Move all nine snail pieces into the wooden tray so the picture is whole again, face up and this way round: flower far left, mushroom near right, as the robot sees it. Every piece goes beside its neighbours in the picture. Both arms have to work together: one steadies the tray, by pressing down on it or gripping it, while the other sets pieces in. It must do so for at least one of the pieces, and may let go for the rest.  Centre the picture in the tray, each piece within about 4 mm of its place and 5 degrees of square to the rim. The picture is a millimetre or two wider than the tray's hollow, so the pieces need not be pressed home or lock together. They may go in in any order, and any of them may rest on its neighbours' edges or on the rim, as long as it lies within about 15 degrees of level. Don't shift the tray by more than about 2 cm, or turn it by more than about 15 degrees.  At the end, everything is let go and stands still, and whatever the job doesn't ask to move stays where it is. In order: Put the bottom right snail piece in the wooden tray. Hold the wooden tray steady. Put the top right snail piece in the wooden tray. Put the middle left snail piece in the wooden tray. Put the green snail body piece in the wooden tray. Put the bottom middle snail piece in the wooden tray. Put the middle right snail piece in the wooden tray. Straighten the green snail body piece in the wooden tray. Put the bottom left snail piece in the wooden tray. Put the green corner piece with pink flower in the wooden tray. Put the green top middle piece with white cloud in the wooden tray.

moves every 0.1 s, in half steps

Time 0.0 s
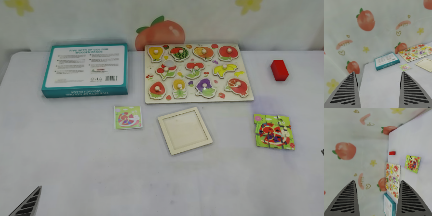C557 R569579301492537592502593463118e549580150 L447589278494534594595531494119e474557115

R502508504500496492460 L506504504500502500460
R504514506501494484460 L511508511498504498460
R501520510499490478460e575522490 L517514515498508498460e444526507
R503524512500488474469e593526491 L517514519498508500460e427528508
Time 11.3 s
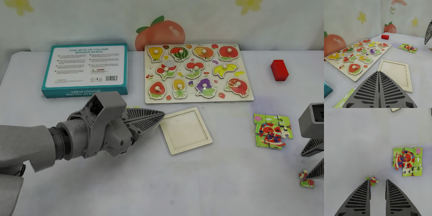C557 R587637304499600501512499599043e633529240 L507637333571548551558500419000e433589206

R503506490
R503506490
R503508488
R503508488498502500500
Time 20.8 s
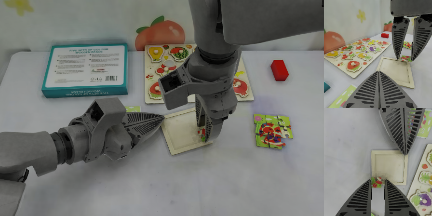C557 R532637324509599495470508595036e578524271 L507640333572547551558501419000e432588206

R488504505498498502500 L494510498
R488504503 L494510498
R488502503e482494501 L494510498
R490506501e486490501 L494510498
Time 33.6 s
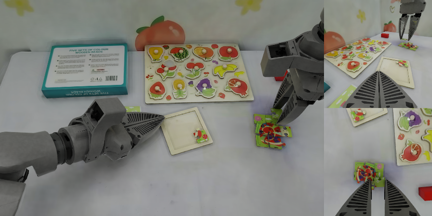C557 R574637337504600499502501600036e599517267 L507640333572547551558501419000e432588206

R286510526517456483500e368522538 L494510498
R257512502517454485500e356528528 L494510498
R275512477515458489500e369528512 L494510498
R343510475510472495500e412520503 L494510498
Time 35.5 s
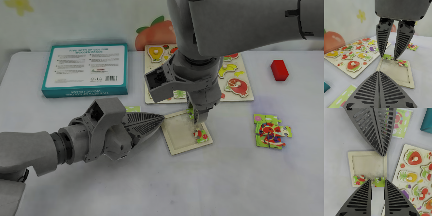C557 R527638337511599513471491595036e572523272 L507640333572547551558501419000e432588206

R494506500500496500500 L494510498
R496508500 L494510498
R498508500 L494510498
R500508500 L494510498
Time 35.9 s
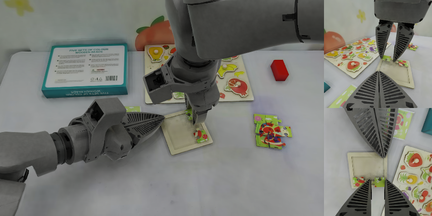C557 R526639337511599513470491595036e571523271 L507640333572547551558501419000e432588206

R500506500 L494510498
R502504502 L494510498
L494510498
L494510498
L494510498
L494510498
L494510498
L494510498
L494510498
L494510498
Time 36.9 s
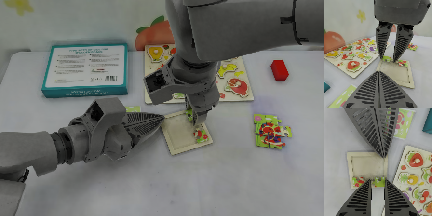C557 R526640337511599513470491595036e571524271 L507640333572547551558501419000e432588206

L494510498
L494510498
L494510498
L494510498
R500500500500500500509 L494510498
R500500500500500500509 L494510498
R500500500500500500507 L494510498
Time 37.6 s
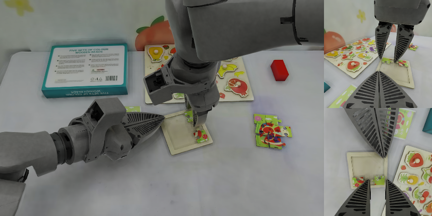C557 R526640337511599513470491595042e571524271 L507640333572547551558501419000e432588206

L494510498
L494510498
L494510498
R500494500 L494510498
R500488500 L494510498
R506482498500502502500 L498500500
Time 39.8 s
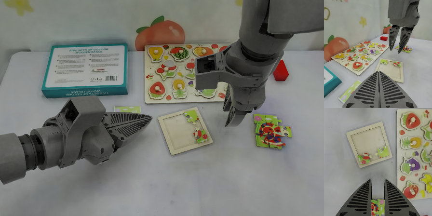C557 R547637334506600508501492600034e590519270 L499630326571548551558501419000e426587198

R518496495500510502500 L483494483
R518496495498510502500 L485494483
R520498493498512504500 L481490481e479488487
R528498494498514504500 L479488479e475486485
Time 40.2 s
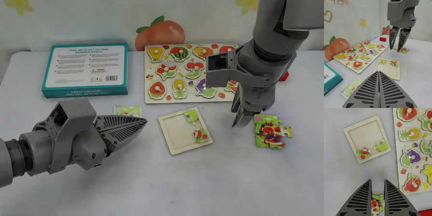C557 R552637333505600506509493599034e594519269 L497628323572547551558500419000e423586195

R528498494498514504500 L473492480
R524498493498514504500 L475490483
R518498493498510502500 L483494485
R516500493498510502500 L487494485
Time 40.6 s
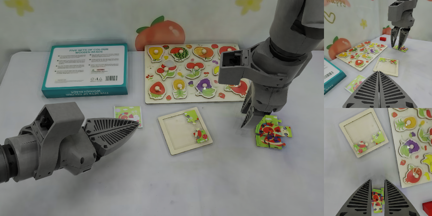C557 R557637332503600505516494598034e597520268 L493626320571548551558501419000e420584192

R516500493498510502500 L485492483
R518502493498510502500 L485492483e479486489
R514502493498510504500 L485494485e479484491
R514500493498508504500 L483498487
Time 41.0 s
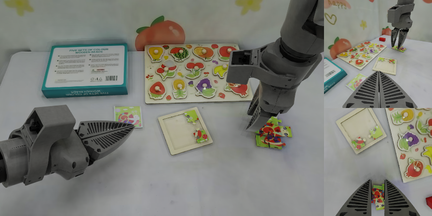C557 R561637331502600504522496597034e600520267 L490624317571548551558500419000e417582190

R514500495500508502500 L487496489
R510500495500508502500 L489494489
R508500494498506502500 L491494489
R506500492498506502500 L491496489
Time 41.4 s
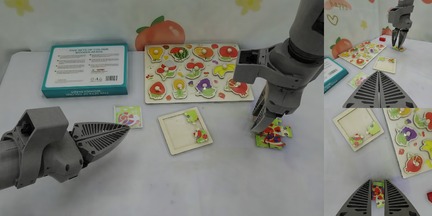C557 R563637331502600504526496597034e602520266 L489623316571548551558501419000e416582188

R506500494498506502500 L491496489e486488495
R504500496 L494498494e486488499
R504502496 L492502496
R506502496498504502500 L494500494
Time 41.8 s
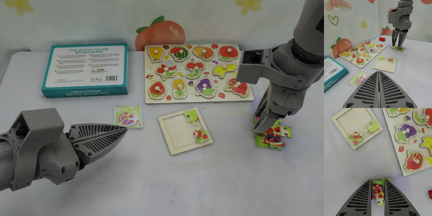C557 R565638331501600503528497596034e602521266 L487622315571548551558500419000e414580187

R506502494498506502500 L492496494
R506502494498506502500 L492494494
R506502496 L492496492
R508502498500506502500 L492496492
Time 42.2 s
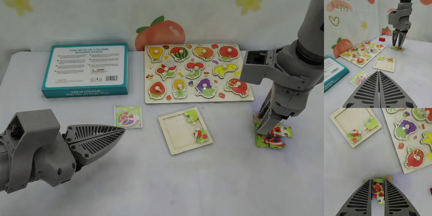C557 R567638330501600502531498595034e603521265 L486621314571548551558500419000e413579186

R508504496500506502500 L492496492
R508502496498506502500 L492496492e486488497
R504502494 L492498492e486488497
R500500496 L492502496
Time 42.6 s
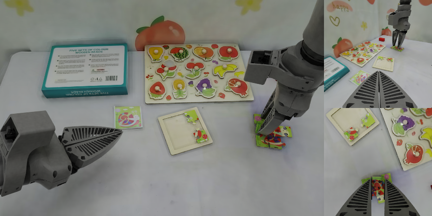C557 R568639330500600502533498594034e604522265 L485621312571548551558500419000e412578185

R496500496
R496500496
R496498496
R496498498
R496498498
R496498498
R496498496
R496498496
R496500498
R496500498
R496498498
R496498498
R496504498
R494510496
R494514498
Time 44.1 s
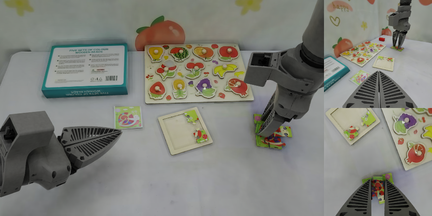C557 R569640330500600501534499594034e604522265 L485621312571548551558500419000e412578185

R494512500
R496508502
R496506502
R496504502
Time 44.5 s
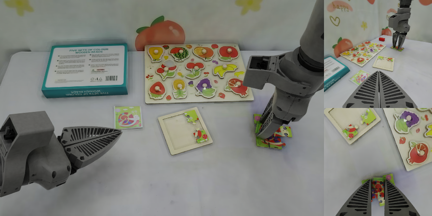C557 R569642329500600501534499594034e604524265 L485621312571548551558500419000e412578185

R496504502
R496502502
R496500502
R496500502502498500489
R496500502502498500489
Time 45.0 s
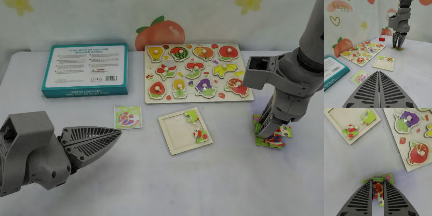C557 R568642329500600501534499594030e604524265 L485621312571548551558500419000e412578185

R496500502502500500494
hold
hold
hold
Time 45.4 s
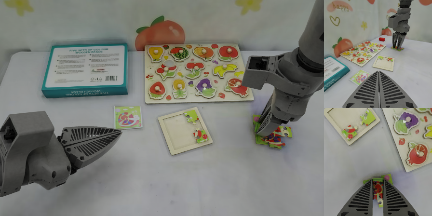C557 R568642330500600502533498594026e604524265 L485621312571548551558500419000e412578185

R498498498
R498494498
R498486498
R500480498
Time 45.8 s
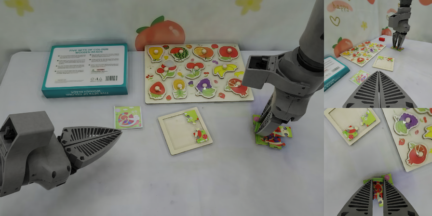C557 R568641330500600502533498594026e604523265 L485621312571548551558500419000e412578185

R500472500
R500468498
R500476498
R502488498
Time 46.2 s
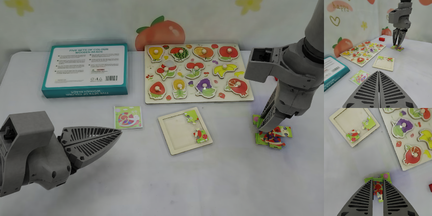C557 R568637330500600503533497594026e605520265 L485621312571548551558500419000e412578185

R502496496
R502498496
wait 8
R484500505500494502500e490502505
R441504515500482506500e471506512
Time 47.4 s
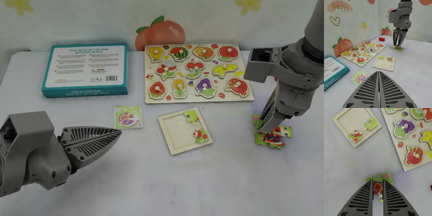C557 R565636330499600501531499595026e603520265 L485621312571548551558500419000e411578185

R388508530501466510500e445512521
R344512523501452514500e424520526
R319514503501442516500e415524523
R317512483497438514500e409526519
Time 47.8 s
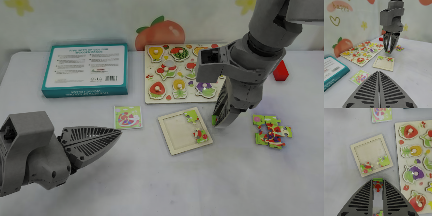C557 R536638332490599499498501600026e591523269 L485621312571548551558500419000e411578185

R334510466495440512500e411526513
R366508462498450508500e428522506
R416506471498468506500e454514501
R463502488500486502500e478508501
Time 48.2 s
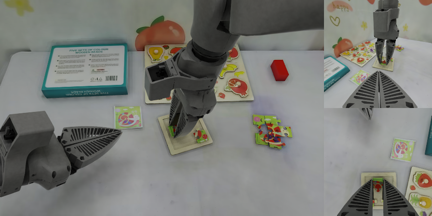C557 R514639326486599493470502595026e578527271 L485621312571548551558500419000e411578185

R490502499
hold
hold
hold
hold
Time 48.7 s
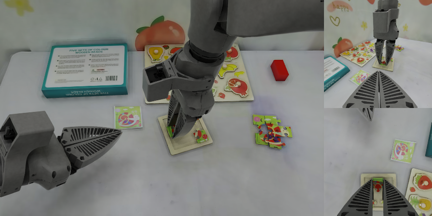C557 R514639326486599493470502595026e578527271 L485621312571548551558500419000e411578185

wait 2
R500504500
R500506500500498500500
R500508502
R500506502
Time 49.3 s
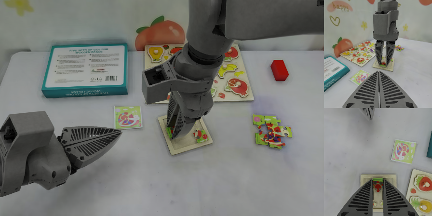C557 R513641326486599493469502595026e577528271 L485621312571548551558500419000e411578185

R502504502
R502504502
hold
hold
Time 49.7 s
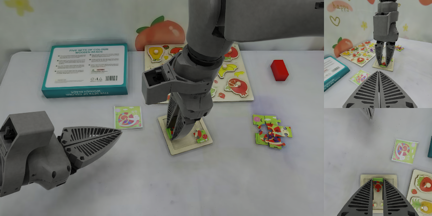C557 R513641326486599493469502595026e577529271 L485621312571548551558500419000e411578185

hold
hold
hold
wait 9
R500500500500502500509
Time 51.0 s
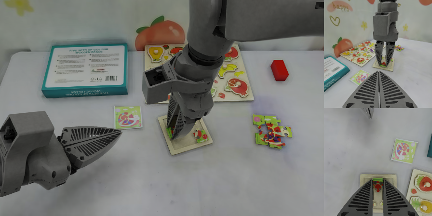C557 R514641326486599493469502595027e577529271 L485621312571548551558500419000e411578185

R500500500500502500509
R500500500500500502507
hold
hold
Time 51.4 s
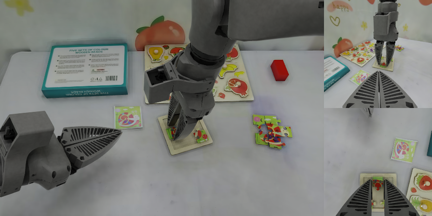C557 R514641326486599493469502595033e578528271 L485621312571548551558500419000e411578185

R496500500
R496494500
R496488500
R504480500500498500500
R512476501502494498500
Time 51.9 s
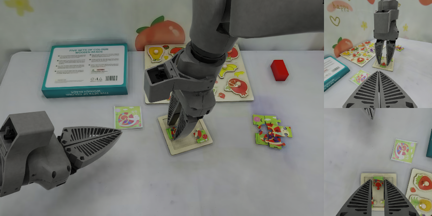C557 R514640326486599493468502595033e578528271 L485621312571548551558500419000e411578185

R522480503502488498500
R528486504502484498500
R530488502502484500500
R522490501502488500500
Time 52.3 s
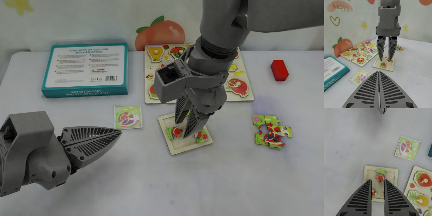C557 R520637326488599493458501591033e583524271 L485621312571548551558500419000e411578185

R524492501504488498500
R528494502504486498500
R528494504504484500500
R528494506502484500500
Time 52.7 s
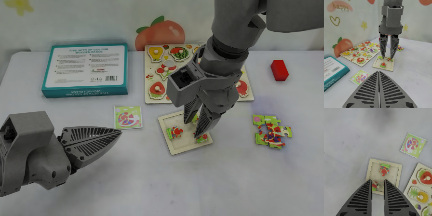C557 R525637326489599494449500586033e587522271 L485621312571548551558500419000e411578185

R526494504502484498500
R530496504502486498500e514480499
R530496504502484498500e516478499
R522492505504484500500
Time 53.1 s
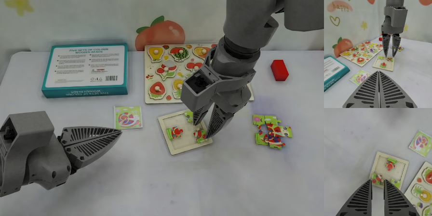C557 R531637326492599494440500580033e589520270 L485621312571548551558500419000e411578185

R526492508504484500500
R528496504504486500500
R528496504502484500500
R526496504502484498500
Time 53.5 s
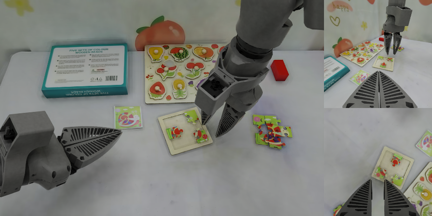C557 R537637327493600495431499573033e593518269 L485621312571548551558500419000e411578185

R530496504502484498500
R532496504502484498500
R528496504502486500500
R526496508504486500500
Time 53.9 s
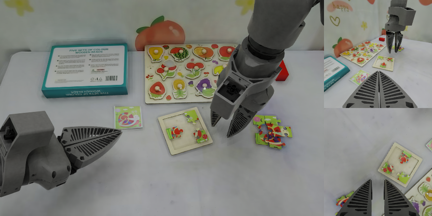C557 R543637327495600495424499564033e595518269 L485621312571548551558500419000e411578185

R530496508504486498500
R528496504502484498500
R526496504502484500500
R526496508502486500500
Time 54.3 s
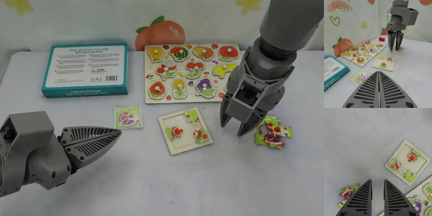C557 R548637327496600496417499555033e597517268 L485621312571548551558500419000e411578185

R528496508502486498500
R530496508502484498500
R530496506502484500500
R530496508502486500500
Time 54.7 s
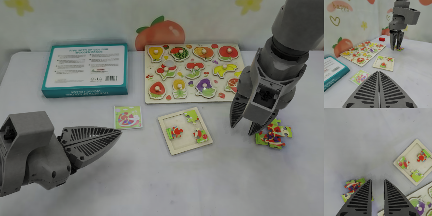C557 R554637327498600496411500545033e599517267 L485621312571548551558500419000e411578185

R528496508502486498500
R528496508504486498500
R528496506502484500500
R528496502502484500500
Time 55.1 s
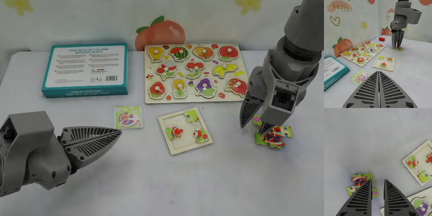C557 R559637328500600497407501537033e601516267 L485621312571548551558500419000e411578185

R528498504502486498500
R526498504500486498500
R514498505500492500500
R514502503502492500500
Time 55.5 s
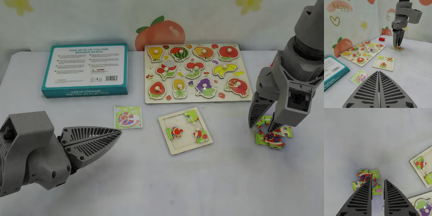C557 R565637328501600498404502528033e602517266 L485621312571548551558500419000e411578185

R516502503502490500500
R516500501500490500500
R516500503500492500500
R516502503500492498500
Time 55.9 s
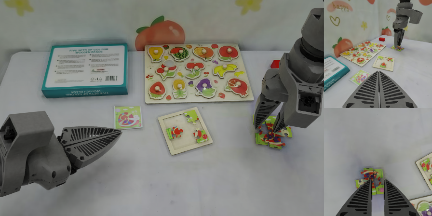C557 R568637328502600498402502521033e602517266 L485621312571548551558500419000e411578185

R514502503500492498500
R512502503500492500500
R510502501500494500500
R510500501502496500500
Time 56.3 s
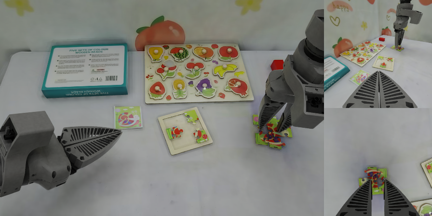C557 R571638328503600498401503516033e602517266 L485621312571548551558500419000e411578185

R510500503502496500500
R508500504
R506502502500496500500
R508502502500494500500
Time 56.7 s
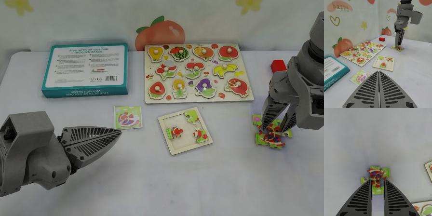C557 R573638328503600499401504513033e603517266 L485621312571548551558500419000e411578185

R508504502
R508504502500496500500
R508504502500496500500
R506504502500494500500
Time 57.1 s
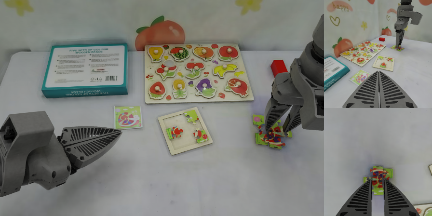C557 R574639328504600499401504510033e603518266 L485621312571548551558500419000e411578185

R506504502
hold
hold
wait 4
R498506504502496500500
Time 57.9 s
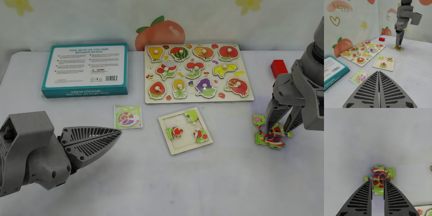C557 R575640329504600499400504508033e602519266 L485621312571548551558500419000e411578185

R498512508
R494514504
R496514502
R496510500
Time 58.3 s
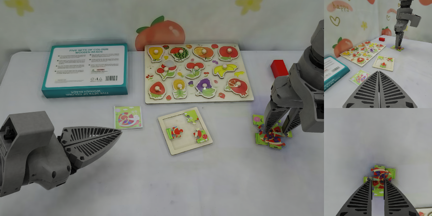C557 R575642329504600500400504506033e602520266 L485621312571548551558500419000e411578185

R496508502
R496504504
R496504504
R498504502
